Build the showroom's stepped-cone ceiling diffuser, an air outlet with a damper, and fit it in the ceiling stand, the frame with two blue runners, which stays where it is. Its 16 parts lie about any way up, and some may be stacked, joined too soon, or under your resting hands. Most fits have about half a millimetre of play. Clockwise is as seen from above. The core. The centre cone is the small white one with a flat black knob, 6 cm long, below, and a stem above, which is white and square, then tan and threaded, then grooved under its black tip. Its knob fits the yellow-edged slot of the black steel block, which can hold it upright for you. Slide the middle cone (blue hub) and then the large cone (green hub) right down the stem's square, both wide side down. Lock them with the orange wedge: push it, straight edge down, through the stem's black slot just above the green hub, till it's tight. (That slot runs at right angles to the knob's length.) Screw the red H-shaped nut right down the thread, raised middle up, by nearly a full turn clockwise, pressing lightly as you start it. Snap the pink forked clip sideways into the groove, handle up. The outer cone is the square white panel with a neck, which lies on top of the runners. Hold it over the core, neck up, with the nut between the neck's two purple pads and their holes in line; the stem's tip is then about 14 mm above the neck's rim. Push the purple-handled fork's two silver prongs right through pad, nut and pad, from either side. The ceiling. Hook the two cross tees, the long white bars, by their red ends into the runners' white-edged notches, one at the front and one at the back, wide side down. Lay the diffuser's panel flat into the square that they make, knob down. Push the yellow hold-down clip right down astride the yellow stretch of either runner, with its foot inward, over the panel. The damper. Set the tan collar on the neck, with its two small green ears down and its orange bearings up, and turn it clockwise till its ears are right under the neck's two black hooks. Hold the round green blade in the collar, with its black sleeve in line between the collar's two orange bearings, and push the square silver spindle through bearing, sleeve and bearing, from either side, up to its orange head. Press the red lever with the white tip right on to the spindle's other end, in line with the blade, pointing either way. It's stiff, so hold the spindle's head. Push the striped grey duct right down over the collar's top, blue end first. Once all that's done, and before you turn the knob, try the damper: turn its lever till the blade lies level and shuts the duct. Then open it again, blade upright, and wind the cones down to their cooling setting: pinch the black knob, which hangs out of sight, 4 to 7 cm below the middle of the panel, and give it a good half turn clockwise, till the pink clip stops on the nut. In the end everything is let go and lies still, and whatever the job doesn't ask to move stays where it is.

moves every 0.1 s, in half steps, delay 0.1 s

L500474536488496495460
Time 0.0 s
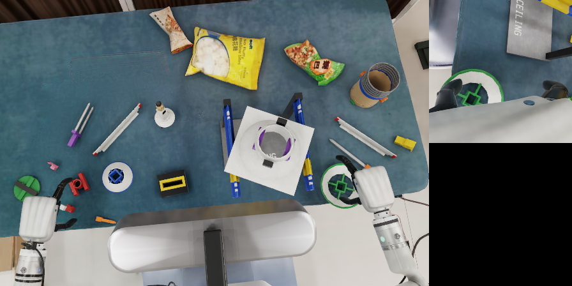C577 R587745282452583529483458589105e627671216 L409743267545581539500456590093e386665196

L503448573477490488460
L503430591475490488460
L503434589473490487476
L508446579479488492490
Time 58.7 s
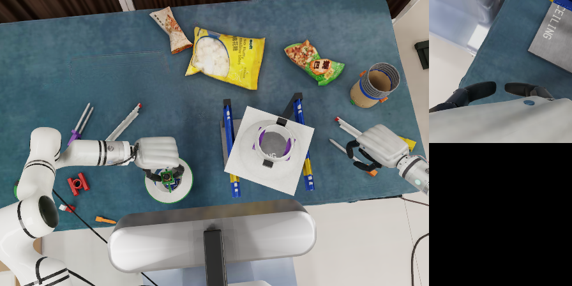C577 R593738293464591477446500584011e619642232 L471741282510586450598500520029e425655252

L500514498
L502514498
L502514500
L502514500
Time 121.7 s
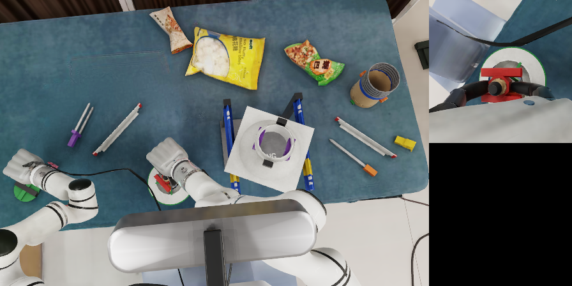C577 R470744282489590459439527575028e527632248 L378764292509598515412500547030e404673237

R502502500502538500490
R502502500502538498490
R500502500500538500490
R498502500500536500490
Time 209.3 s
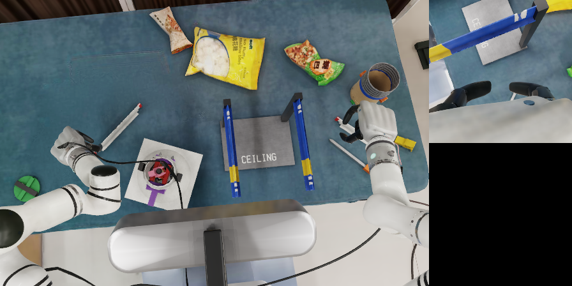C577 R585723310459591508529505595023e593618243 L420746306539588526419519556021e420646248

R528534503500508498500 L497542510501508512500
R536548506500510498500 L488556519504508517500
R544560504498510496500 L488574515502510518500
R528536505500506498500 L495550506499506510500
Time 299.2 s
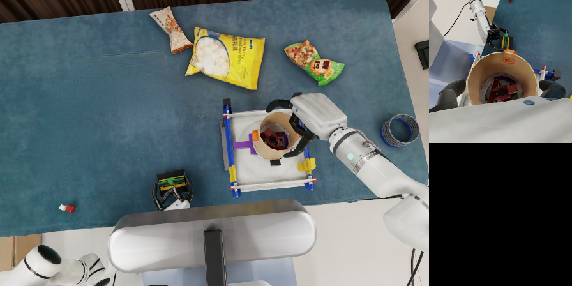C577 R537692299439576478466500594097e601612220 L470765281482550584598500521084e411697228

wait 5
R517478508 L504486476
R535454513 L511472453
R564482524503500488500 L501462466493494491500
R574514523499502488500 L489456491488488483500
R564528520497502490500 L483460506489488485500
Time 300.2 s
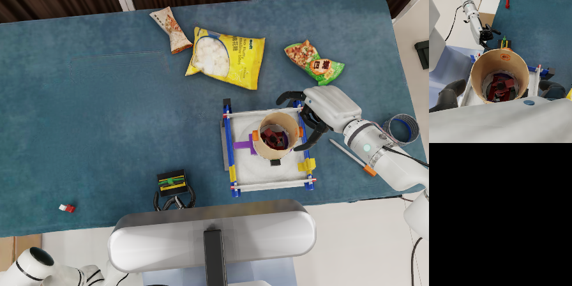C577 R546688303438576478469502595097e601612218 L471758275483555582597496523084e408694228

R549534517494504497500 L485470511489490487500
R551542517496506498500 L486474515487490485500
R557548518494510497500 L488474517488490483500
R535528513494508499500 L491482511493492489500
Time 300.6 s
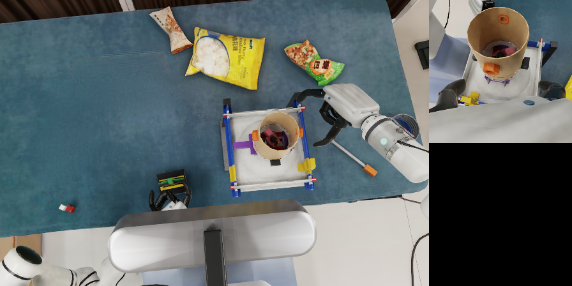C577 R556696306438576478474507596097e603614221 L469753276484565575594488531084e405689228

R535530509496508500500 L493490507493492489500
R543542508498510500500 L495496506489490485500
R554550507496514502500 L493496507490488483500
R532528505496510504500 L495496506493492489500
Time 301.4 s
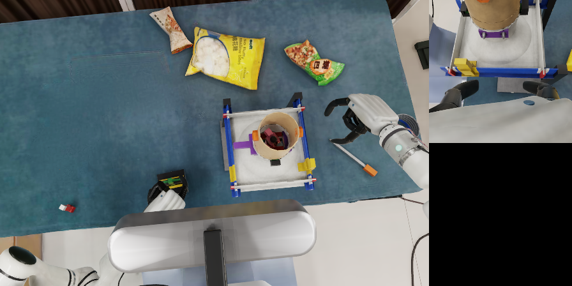C577 R573712307436576486488509599047e609621225 L468752278491577563587475543084e403687228

R529530491500516504488 L496496504493492489500
R538542486502518502500 L495498506489490485500
R548554481499524508500 L495498506488488483500
R529534489502516504500 L493498505493492489500
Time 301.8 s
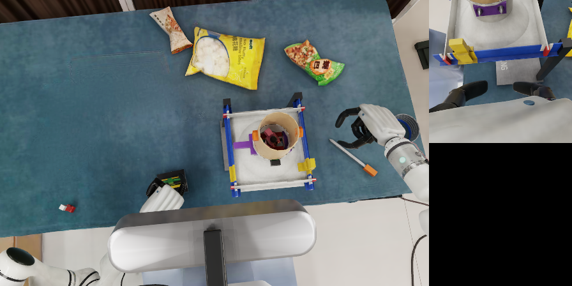C577 R581720305434575494500508600033e613626225 L468752279495582556581470550084e403687227

R529534489502514504500 L493498505493492489500
R537542488504518504500 L493496505489490485500
R550556481502522502500 L493496505488488483500
R529534489502514502500 L495498506491492489500
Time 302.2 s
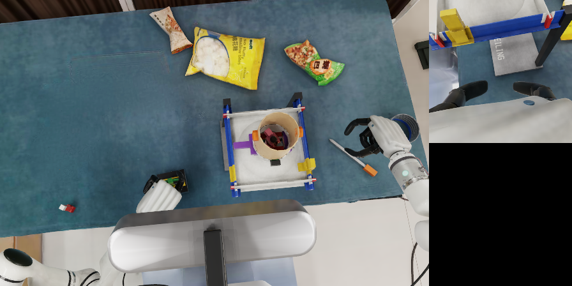C577 R588729302432574503511506599033e617632226 L468751279501587550575467557084e402687227

R529534489502514502500 L496498504491492489460
R539542488504518502500 L496498504489490485460
R550556479502522504500 L495498506488490483464
R533534487502514502500 L494500503493492489485
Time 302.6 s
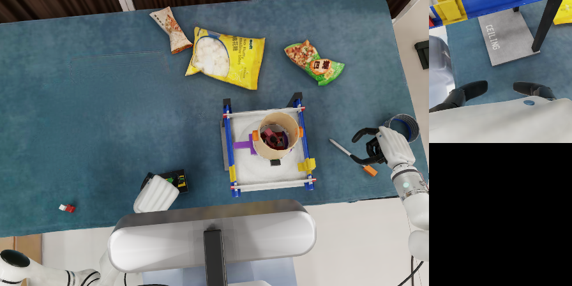C577 R595737299432572512523505597033e621640226 L467751280507590543568464564037e401686226

R533534487502514500500 L494500503493492491495
R541542488504518500500 L496500504489490485500
R550556481502522502500 L495498506488488483500
R531534489502514502500 L496500504491492489500
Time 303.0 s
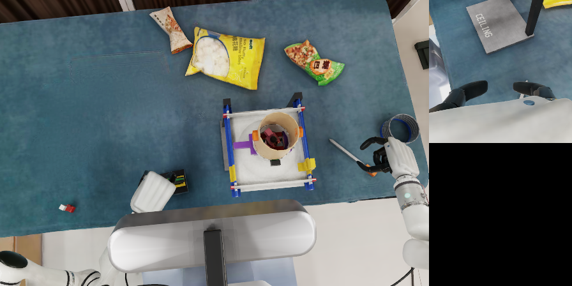C577 R603746296433571522534503594033e624649225 L467751280513592538560462570029e401686226

R531534487502514502500 L498498502491492489500
R542544486504516500500 L496500502489490485500
R548556479502520502500 L496500504488488483500
R531534487502514502500 L494500503493492491500
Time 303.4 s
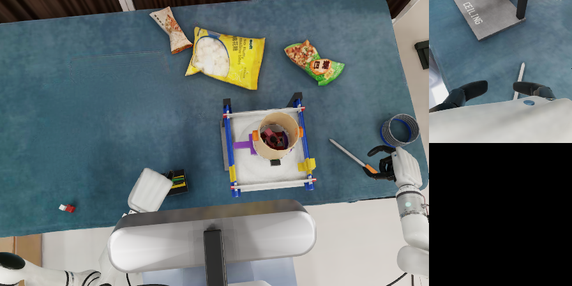C577 R610754294435570530544502590033e626659223 L467751281521593532552462577029e400685225

R531534489502514500500 L496498502493492489500
R541544488504518500500 L496500502489490485500
R548556481502520502500 L496500504488488483500
R529534487502512502500 L496500502493492489500
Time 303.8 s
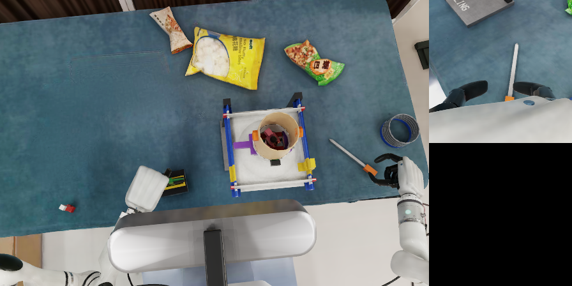C577 R618763291438568539554501584033e626668220 L467750281528592527543463582029e399685224

R527530489502512500500 L496500502493492491500
R531534489504514500500 L498500502491490489500
R531536487502514502500 L496500502493492489500
R525526490502512500500 L496500500493494489500
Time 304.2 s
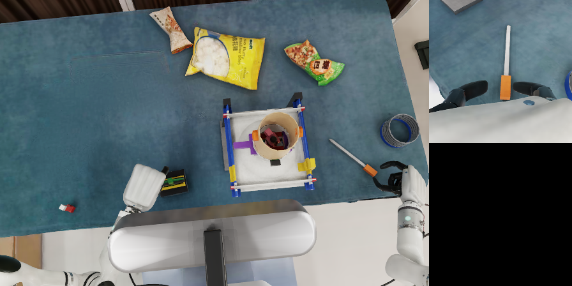C577 R624769288441567545561501579033e626676218 L467750281534591524537464586029e399685224

R521522494502510500500 L496500502495494493500
R517518494502506500500 L498500502496494496500
R510508497 L498502502491490487500
L498500502484484476500
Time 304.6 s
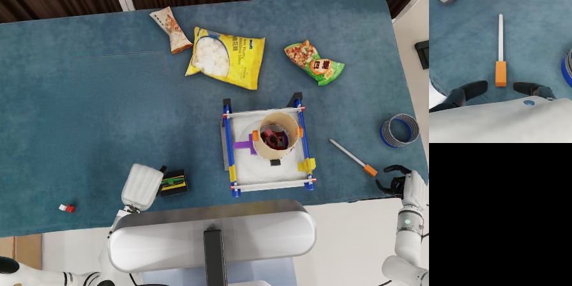C577 R627772287443567549565500576033e625680217 L466750281539590521530466589029e398685223

L496500502480480474500
L496500500480480474500
L496502500482480474500
L496502500482480474500
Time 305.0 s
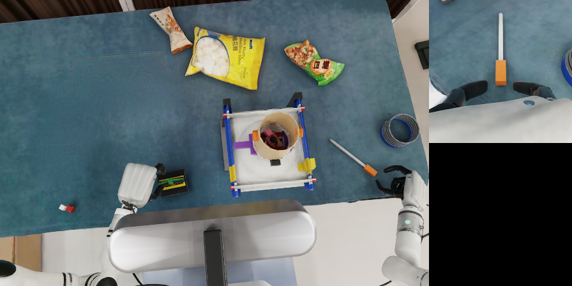C577 R627772287443567548565500576033e625680217 L466750281553583516512475596029e398685221

L496506500481480472500
L498508500480480474500
L494512499482480476500
L498512500482480474500
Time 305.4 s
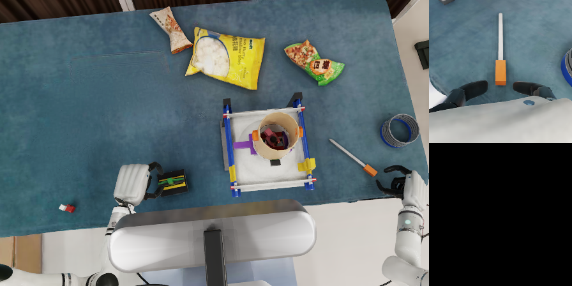C577 R627772287443567549565500576033e625680216 L466751281567573514494487599029e397686219

L498516498482480478500
L498514498484480480500
L500512498488484483500
L498506500495492491500
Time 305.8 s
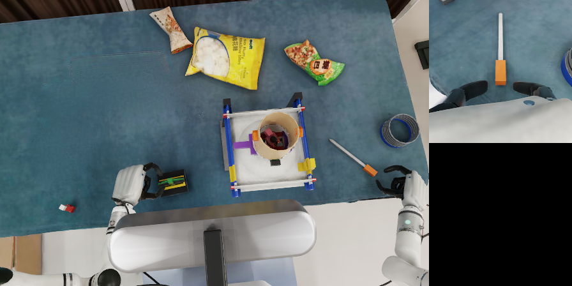C577 R627772287443567549565500576033e625680216 L465754281575565515480500598029e397688218

hold
hold
hold
R487514511 L512514503
R476526522 L525524507502498500500
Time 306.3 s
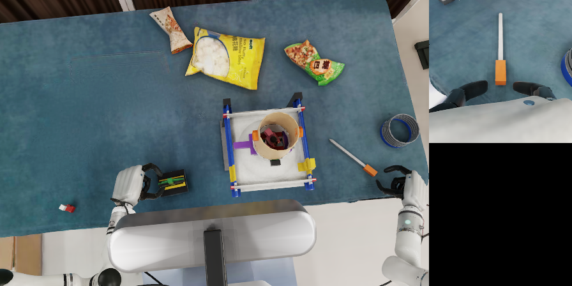C577 R627773288444567548565499576033e624681217 L466755281575564516479500598029e398690218

R472526523 L530522505
R480520518 L526518505
R489512509498502502488 L514512503500500500487
R493506505498500502488 L508506501500500500487
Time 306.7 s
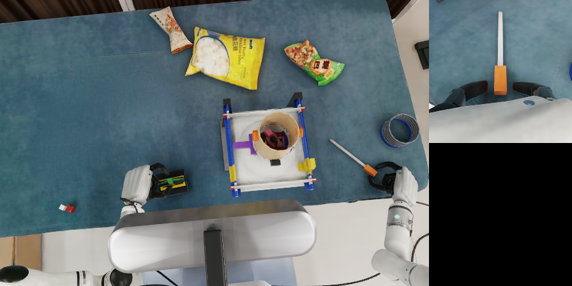C577 R623778291444567549565500576026e623685219 L470759282575564516479500598023e402694218

R496502504500500502479 L504502500500500500482
R498502502500500500483 L502500500500500500487
R498502502500500500490 L500500502500500500493
R498500502500500500490 L500500502500500500493
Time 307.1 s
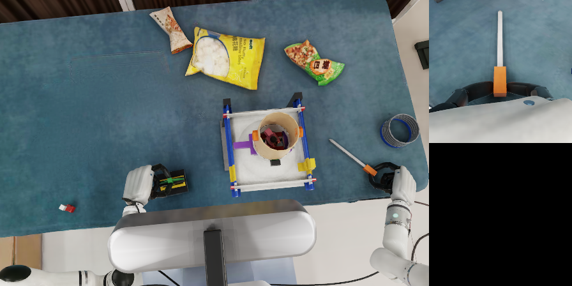C577 R622778291444567549565500576016e623685219 L471759282575564516479500598012e402695219

R498500502500500500490 L500500500500500500493
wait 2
R498478500 L500478500
R498456500 L500454500
R504442502 L500442502
R506444501 L498444504
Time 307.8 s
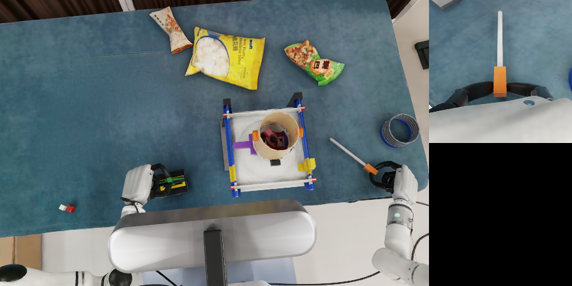C577 R621771292443567548565500576016e624681219 L471752282576564516479500598012e401692219

R504466500 L498466504
R506488501 L498488502
hold
hold
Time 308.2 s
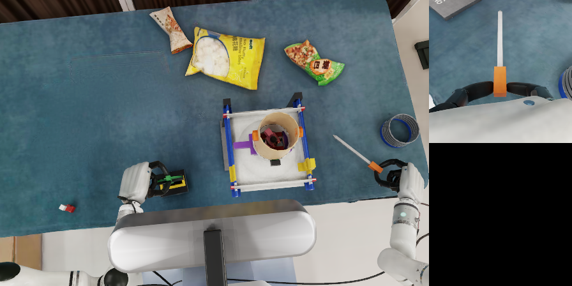C577 R621765292442566548564500577016e626671219 L472747282576563515480501598012e399685222

R485458509504488502490 L515462508500512498494
R468418519508476501490 L533424515501522494494
R461398526508468499490 L537404532503528492494
R457400526506468501490 L532408541501528494494
R457400524506468499490 L533404531503528494494
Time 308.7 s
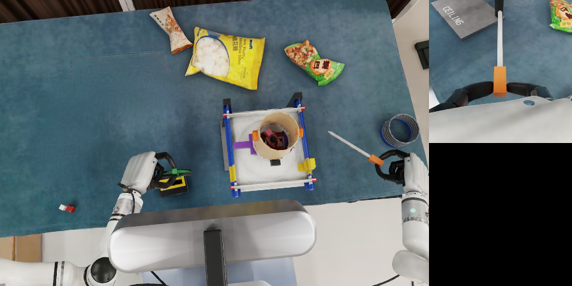C577 R615748296434563540550497587016e626660219 L478732287581559502496502600012e396672226

R456400522504468498490 L536400518503528494494
R456398520502466498490 L542402502501528494494
R456398520500466496490 L545402496501526494494
R456400518498466496490 L549406495500520496494
